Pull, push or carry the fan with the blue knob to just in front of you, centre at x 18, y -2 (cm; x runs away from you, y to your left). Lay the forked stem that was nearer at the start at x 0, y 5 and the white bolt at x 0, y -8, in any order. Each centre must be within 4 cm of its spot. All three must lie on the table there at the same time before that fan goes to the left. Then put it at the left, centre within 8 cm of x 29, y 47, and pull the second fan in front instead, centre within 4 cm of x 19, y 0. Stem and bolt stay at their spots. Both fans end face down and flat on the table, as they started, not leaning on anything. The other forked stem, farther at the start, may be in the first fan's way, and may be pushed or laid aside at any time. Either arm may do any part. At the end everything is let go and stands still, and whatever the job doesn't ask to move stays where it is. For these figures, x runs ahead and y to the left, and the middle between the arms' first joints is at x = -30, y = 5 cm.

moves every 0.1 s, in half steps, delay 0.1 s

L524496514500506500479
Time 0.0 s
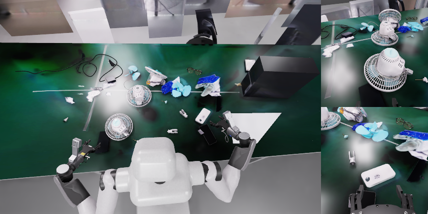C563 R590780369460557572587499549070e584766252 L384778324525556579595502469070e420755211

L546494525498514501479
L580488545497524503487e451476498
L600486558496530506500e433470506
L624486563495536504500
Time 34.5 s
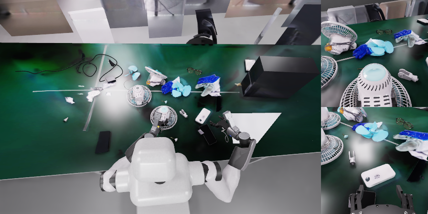C563 R590780369460557572587499549070e584766252 L496793376529548583594500467067e420774268

L499510494
L499506498
hold
hold
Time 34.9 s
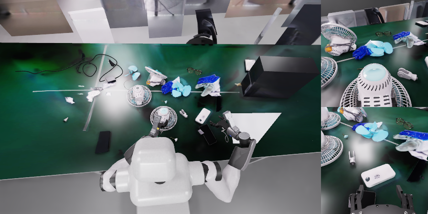C563 R590780369460557572587499549070e584766252 L496794375530546583594501466067e418773267

L500502500499500498514
hold
hold
L499506498
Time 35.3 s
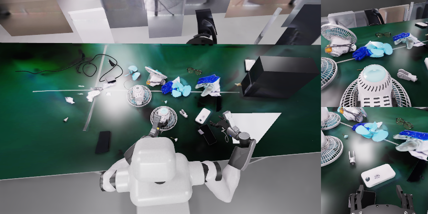C563 R590780369460557572587499549070e584766252 L496793375530546584594500466069e418773266

L499506498
L499506498
L497496493
L496486486
L494470483502496499500
L495462480505494498500
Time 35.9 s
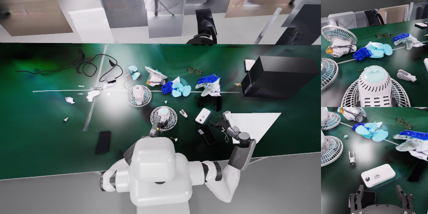C563 R590780369460557572587499549070e584766252 L495789374529545584594501467069e417773265

L499468483507496497500
L501476487507496497500
L499492492
L502500495
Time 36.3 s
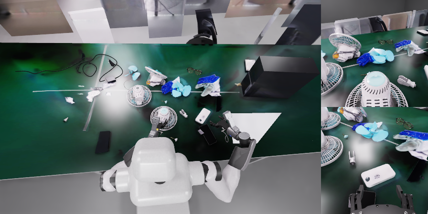C563 R590780369460557572587499549070e584766252 L495784371527540588595500470069e417773263

L501504497
L501504497
L501504497
L501504497
L501504497
L501502497
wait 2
L502516505498500501500
L505530511496500502500
L507540516
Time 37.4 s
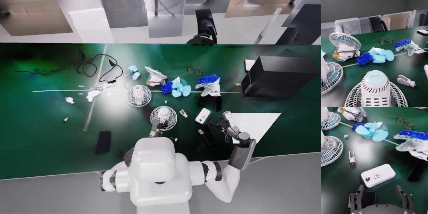C563 R590780369460557572587499549070e584766252 L495786372527541587595500470069e418773263

L508540518498502501500
L506536517
L504528514
L503514507
